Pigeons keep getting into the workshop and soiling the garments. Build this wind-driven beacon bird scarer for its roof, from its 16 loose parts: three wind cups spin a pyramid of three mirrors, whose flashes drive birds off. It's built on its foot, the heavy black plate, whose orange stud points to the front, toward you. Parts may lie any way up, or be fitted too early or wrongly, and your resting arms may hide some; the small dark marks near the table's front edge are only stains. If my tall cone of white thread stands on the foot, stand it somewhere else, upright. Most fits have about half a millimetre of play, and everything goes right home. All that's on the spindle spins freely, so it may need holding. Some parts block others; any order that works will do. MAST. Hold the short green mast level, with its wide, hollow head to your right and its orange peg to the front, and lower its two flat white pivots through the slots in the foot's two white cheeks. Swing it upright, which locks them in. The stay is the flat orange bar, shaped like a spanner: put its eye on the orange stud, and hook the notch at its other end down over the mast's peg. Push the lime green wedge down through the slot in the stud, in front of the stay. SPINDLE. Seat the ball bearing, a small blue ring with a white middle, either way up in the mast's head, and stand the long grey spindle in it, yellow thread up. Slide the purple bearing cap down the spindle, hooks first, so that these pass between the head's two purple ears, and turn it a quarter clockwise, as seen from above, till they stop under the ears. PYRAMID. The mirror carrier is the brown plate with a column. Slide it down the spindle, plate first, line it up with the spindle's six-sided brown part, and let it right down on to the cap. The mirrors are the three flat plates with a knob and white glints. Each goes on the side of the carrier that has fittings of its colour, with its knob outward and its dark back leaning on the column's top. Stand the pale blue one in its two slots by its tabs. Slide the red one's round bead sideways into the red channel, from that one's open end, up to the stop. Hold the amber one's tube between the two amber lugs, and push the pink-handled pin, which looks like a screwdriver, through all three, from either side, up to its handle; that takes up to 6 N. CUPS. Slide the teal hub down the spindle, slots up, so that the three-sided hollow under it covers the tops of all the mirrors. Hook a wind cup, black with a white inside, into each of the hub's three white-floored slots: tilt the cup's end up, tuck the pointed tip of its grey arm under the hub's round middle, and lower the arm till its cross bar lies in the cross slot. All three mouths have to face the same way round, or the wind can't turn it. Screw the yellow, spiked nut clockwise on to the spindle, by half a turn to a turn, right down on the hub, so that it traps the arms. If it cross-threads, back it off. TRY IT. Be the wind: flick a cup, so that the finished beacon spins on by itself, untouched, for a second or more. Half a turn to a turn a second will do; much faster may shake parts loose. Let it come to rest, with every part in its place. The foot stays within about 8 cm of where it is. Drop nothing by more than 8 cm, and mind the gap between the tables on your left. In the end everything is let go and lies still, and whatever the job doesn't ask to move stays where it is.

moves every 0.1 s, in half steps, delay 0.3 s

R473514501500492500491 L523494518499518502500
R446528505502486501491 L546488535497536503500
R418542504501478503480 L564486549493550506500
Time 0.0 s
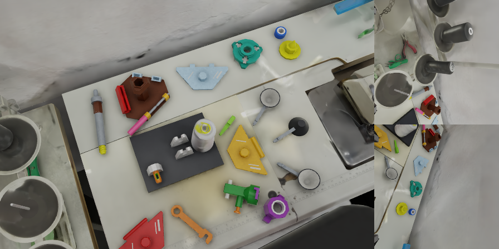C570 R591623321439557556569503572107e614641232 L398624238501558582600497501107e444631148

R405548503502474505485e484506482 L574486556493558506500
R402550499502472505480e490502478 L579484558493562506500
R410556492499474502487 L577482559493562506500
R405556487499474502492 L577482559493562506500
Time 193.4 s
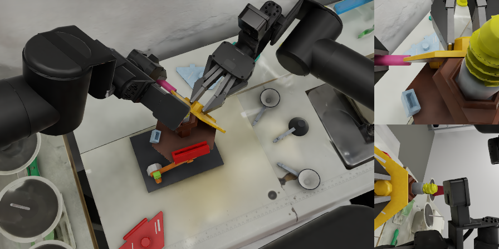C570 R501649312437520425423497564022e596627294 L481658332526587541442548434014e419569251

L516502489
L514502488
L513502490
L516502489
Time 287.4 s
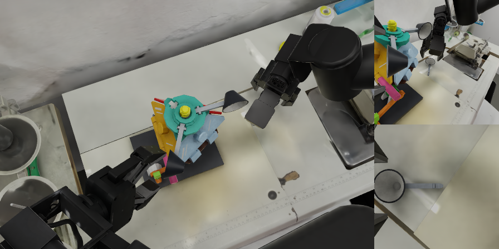C570 R549694339508598516416498554068e612592304 L487639282558556559482580442068e395579194

R502512496 L506504507
R499506497498500499460 L504500502502500501460
R500504496498500499460 L501498503502502501460
R500504496497500501460 L498498504502500501460
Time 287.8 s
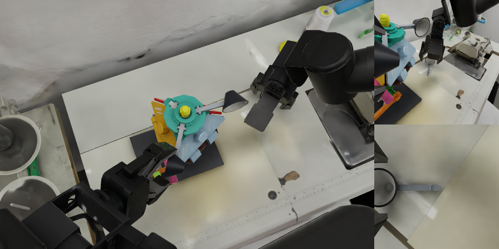C570 R549697339508598516415498553068e611593305 L489641283558556559482580442068e394578201

R500504496497500501460 L498498504502500501460
R500504496500500500460 L498498504502500501460
R500502496500500500460 L499498502502500501460
R501504494
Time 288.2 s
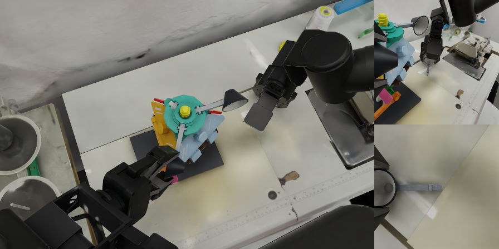C570 R549697340507599515415498553051e610593305 L490641283558556559482580443051e395578201

R501504494
R501502494
R501502494
R501502494
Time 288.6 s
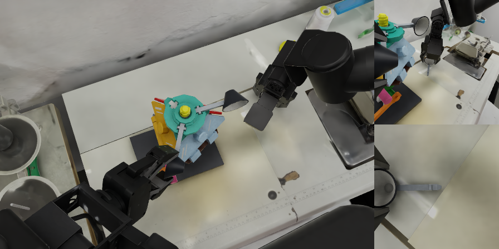C570 R549697340507598516415498553051e611593305 L489641283558556559481580443051e394578201

R501504494
R500502496
R500502496
R500502496
R500502496
R500482496 L492498503500512500490
R500464496 L484498506498522499490
R493438506503496503490 L467502516497532501490
R488424508505494509490 L463502519498540504490
R464410508512482527490 L458502527498544504490
R443404506519470543490 L459502530498546504490
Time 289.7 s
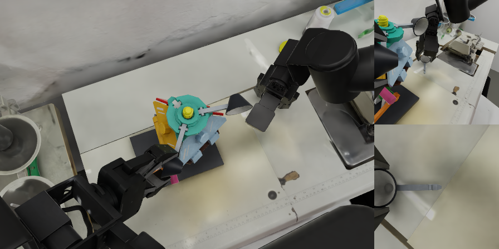C570 R549692338507599514415499552051e614590303 L488640283568555549473580446051e395576203

R437400503521464548490 L464502532499540502490
R437400503521464548490 L472502529499534502490
R439398506522464551490 L482504521497524501490
R439398504522464551490 L487504514497514501490
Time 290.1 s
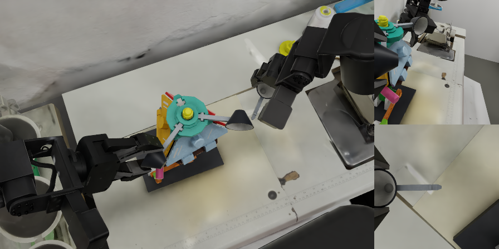C570 R538672337473593523411466530051e625584295 L480640288580557522454579460051e398572216

R441400505521466548490 L493504506497506501490
R442400508522466549490 L498502504
R442400508522466549490
R443402506521464548490
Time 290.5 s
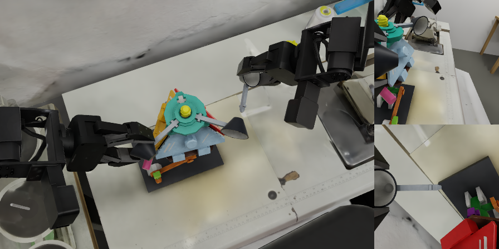C570 R524652335434572521426433499051e631582290 L478640291581557514450579464051e400571225

R441404505522464549490
R439408506523466547490
R426430499521464546490
R415448494521464548490
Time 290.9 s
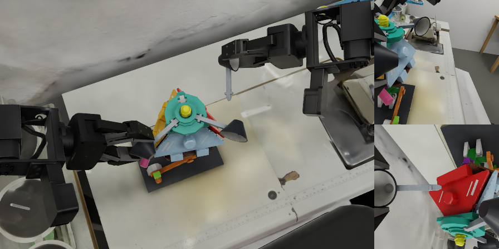C570 R513635334411544510455414475051e629581292 L478640291581557514450579463051e401570225

R422478490516470539490
R428496491514476532490
R448502495510482522490
R465502496507488514490
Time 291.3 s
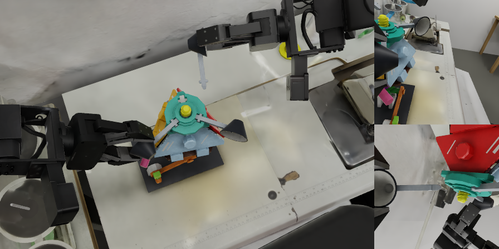C570 R495623332401508487498411455051e618583301 L478640291581557513450579463051e401571225

R485498504505496509490
R494498504
R499496506
R498496506
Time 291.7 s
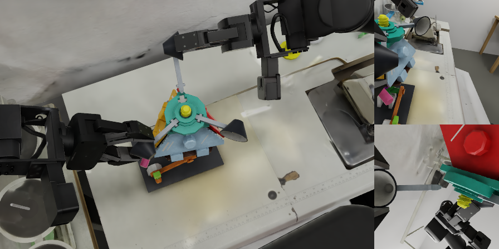C570 R489624330402500479510413452051e610585306 L478640291581557513450579463051e401571225

R498496506
R498496504
hold
hold
hold
